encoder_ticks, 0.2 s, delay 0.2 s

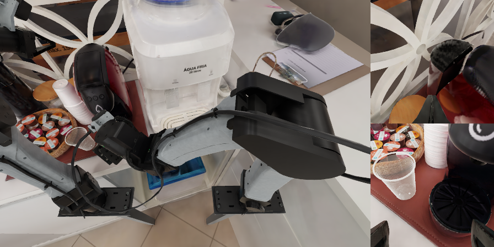R joints 76 96 45 21 21 9, 166 191 119, 54 70 -47, 80 -59 3, 75. L joints 36 96 93 -53 49 47, 395 362 285, 74 -40 -54, -46 -89 2, 0. Camera -89 -38 571, 55 -1 -83, -1 -100 0
2912,3140,2557,2290,2283,2154,75,2462,3139,3101,1446,2611,2586,0

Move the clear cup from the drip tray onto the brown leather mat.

2921,3129,2558,2293,2278,2156,76,2462,3139,3101,1446,2611,2586,0
